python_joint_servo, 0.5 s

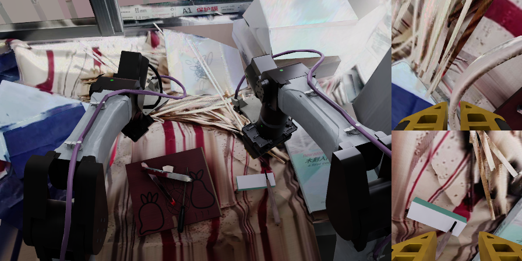R joints 13 115 91 -68 -1 -15, 360 -143 90, -4 2 -100, 46 -89 -3, 33. L joints -12 117 91 -47 -9 38, 449 158 89, 31 9 -95, -71 -64 -29, 6. Camera -4 42 864, 48 -4 -88, -8 -100 0
right.servo_j([0.232, 2.004, 1.585, -1.186, -0.024, -0.256])
right.gripper.move(0.033)
left.servo_j([-0.218, 2.044, 1.593, -0.829, -0.155, 0.659])
left.gripper.move(0.006)

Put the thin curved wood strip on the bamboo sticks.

right.servo_j([0.458, 1.995, 1.603, -1.138, -0.055, -0.421])
right.gripper.move(0.032)
left.servo_j([-0.132, 2.333, 2.056, -1.059, -0.040, 0.900])
left.gripper.move(0.001)
